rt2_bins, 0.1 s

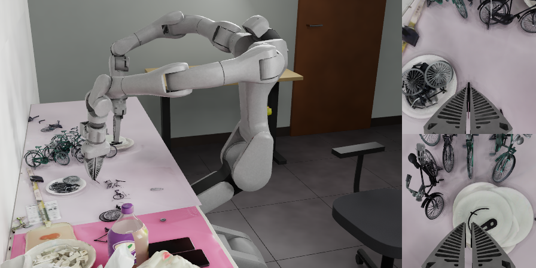R 249 -377 57, 10 12 -99, 11 -99 -11, 12. L 359 -57 28, 12 -26 -96, -90 -44 1, 4. Base. Camera 325 1678 816, -21 -92 -34, -98 22 0

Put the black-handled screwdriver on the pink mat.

0 127 133 139 128 129 127 228 125 130 140 128 128 128 255 128 128 128
